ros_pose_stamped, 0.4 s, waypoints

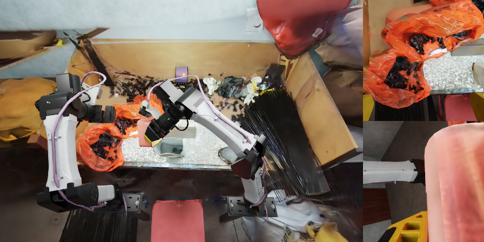R 176 132 313, -38 70 -61, 68 -23 -69, 2. L 271 335 315, 45 -2 -89, -2 -100 1, 94. Camera -126 -3 936, 52 2 -85, 3 -100 -1
right_pose: {position: {x: 0.1756, y: 0.1321, z: 0.3131}, orientation: {x: -0.786, y: -0.432, z: -0.001, w: 0.442}}
right_gripper: {position: 0.0019}
left_pose: {position: {x: 0.2707, y: 0.3348, z: 0.3149}, orientation: {x: 0.973, y: -0.009, z: 0.232, w: 0.006}}
left_gripper: {position: 0.0944}

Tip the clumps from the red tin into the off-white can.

right_pose: {position: {x: 0.1763, y: 0.1321, z: 0.3156}, orientation: {x: -0.784, y: -0.435, z: -0.005, w: 0.442}}
right_gripper: {position: 0.0000}
left_pose: {position: {x: 0.2707, y: 0.3347, z: 0.3151}, orientation: {x: 0.973, y: -0.009, z: 0.232, w: 0.006}}
